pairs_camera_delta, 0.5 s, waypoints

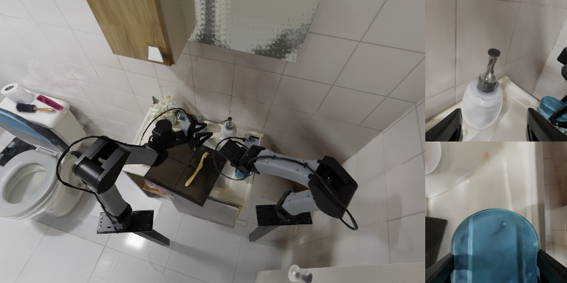R 137 71 968, 14 -4 99, 96 25 -13, 59. L -25 -47 935, 90 -29 32, 43 68 -59, 53. Camera 965, -1 -47 -88

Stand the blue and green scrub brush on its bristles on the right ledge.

R: position x=+10 y=+16 z=+25 rotation rx=+0.7 ry=+3.1 rz=-2.3 grip=-40 | L: position x=+5 y=+2 z=+21 rotation rx=+5.4 ry=-4.2 rz=+5.4 grip=-1
